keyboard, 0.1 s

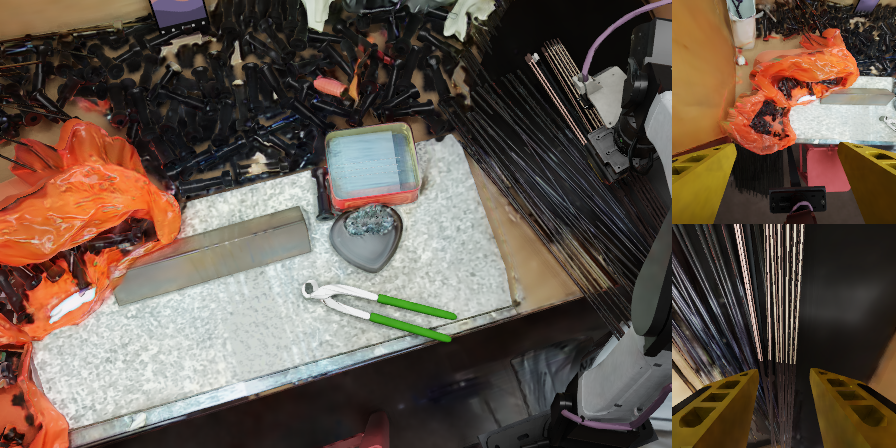R 383 971 407, 20 97 13, 86 -24 45, 47. L -398 724 96, -14 88 46, 95 -1 32, 94. Camera 1048, 0 95 30, 100 0 0

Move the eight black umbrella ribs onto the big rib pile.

R> a4 r19 s1
